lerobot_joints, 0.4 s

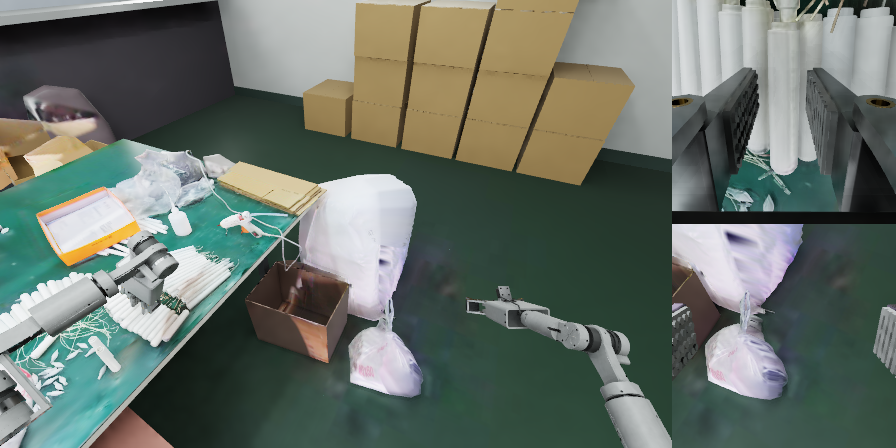R joints -97 96 110 -99 26 46 -12, 610 -412 25, 74 4 -67, 3 -100 -2, 81. L joints 49 83 -64 -65 -10 95 -11, 583 518 47, 19 43 -88, -35 -81 -47, 25. Torso joints 180. Base. Camera 57 1 755, 77 0 -63, 0 -100 0
{"right_j1.pos": -97.0, "right_j2.pos": 96.1, "right_j3.pos": 110.5, "right_j4.pos": -99.3, "right_j5.pos": 25.8, "right_j6.pos": 45.7, "right_j7.pos": -11.9, "right_grip.pos": 100, "left_j1.pos": 49.1, "left_j2.pos": 83.2, "left_j3.pos": -63.7, "left_j4.pos": -65.2, "left_j5.pos": -10.3, "left_j6.pos": 95.1, "left_j7.pos": -11.3, "left_grip.pos": 31, "t1.pos": 180.0, "forward.pos": 0.0, "left.pos": 0.0, "turn_left.pos": 0.0}

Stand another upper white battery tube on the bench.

{"right_j1.pos": -97.0, "right_j2.pos": 96.1, "right_j3.pos": 110.5, "right_j4.pos": -99.3, "right_j5.pos": 25.8, "right_j6.pos": 45.7, "right_j7.pos": -11.9, "right_grip.pos": 100, "left_j1.pos": 49.1, "left_j2.pos": 83.2, "left_j3.pos": -63.6, "left_j4.pos": -64.2, "left_j5.pos": -10.3, "left_j6.pos": 94.2, "left_j7.pos": -11.3, "left_grip.pos": 33, "t1.pos": 180.0, "forward.pos": -0.1, "left.pos": 0.0, "turn_left.pos": 0.0}
